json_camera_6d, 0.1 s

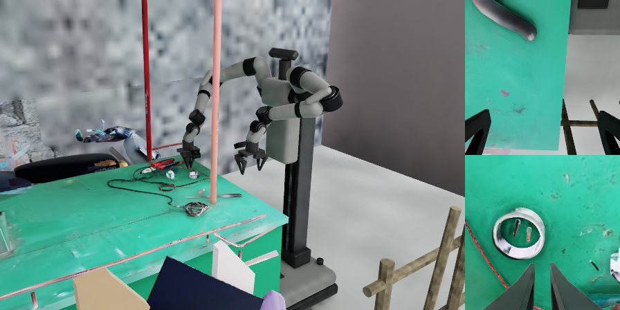R -218 55 2056, 0 94 34, -88 17 -45, 12. L 81 66 1788, -2 94 33, 83 -17 53, 89. Camera 817, 0 -94 -34
{"right": {"position": [-0.218, 0.055, 2.056], "rotation": [0.481, 0.294, -0.826, -0.877, 0.166, -0.452], "gripper": 0.012}, "left": {"position": [0.081, 0.066, 1.788], "rotation": [-0.558, -0.289, 0.778, 0.830, -0.167, 0.533], "gripper": 0.089}}

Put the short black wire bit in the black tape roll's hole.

{"right": {"position": [-0.231, 0.054, 2.057], "rotation": [0.589, 0.268, -0.762, -0.808, 0.204, -0.553], "gripper": 0.012}, "left": {"position": [0.083, 0.068, 1.789], "rotation": [-0.558, -0.289, 0.778, 0.830, -0.167, 0.533], "gripper": 0.089}}
